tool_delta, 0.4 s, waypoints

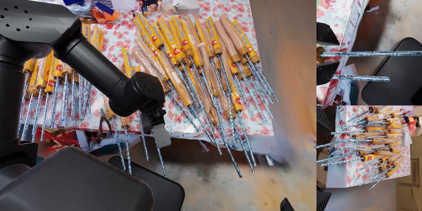R 393 514 -52, 2 59 81, 100 1 -4, 108. L -20 707 184, 1 100 0, -97 1 -26, 33. Camera 753, 0 92 39, 100 0 0

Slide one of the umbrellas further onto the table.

L500501527500500500467
